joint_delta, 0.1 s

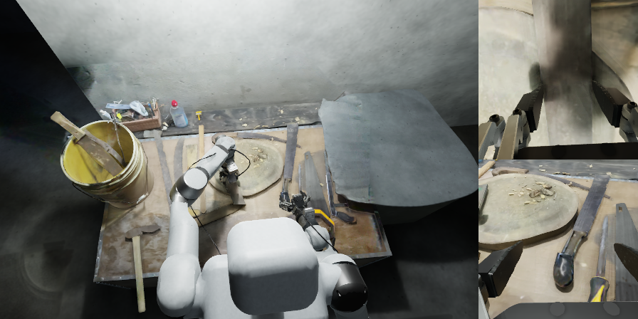R joints -92 72 28 115 14 -25 1, 432 -217 157, 83 10 -55, 14 -99 3, 100. L joints -11 -90 95 -29 -4 -43 55, 559 62 52, -12 -3 -99, -29 96 1, 56. Camera -45 55 1454, 46 -3 -88, -9 -100 -1

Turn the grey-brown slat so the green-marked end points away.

L510492501519506495493482
